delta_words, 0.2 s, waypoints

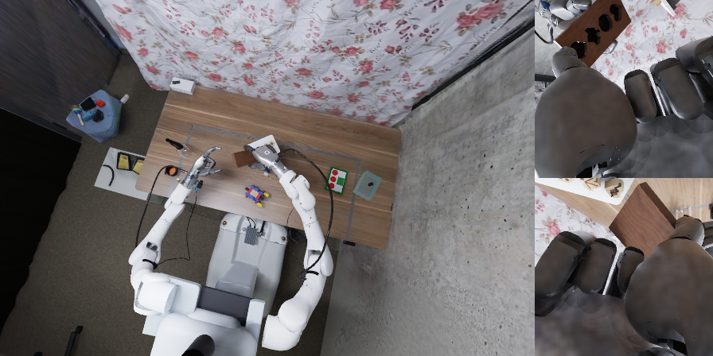R -84 1030 305, -53 84 14, 21 29 -93, 65, tips -34 -133 237, -33 -213 235, 0 -139 141, 17 -145 132, 34 -150 121. L -220 1038 290, 99 -10 0, -1 -8 100, 85, tips -53 123 235, -55 225 232, -8 139 139, 10 147 132, 30 150 125. Camera 1305, 0 98 20, 100 0 0

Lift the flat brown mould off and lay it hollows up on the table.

R left 16 up 4 near 19 tipleft 9 close 44 L left 7 up 21 near 27 tipaway 6 cw 2 tipleft 1 close 1
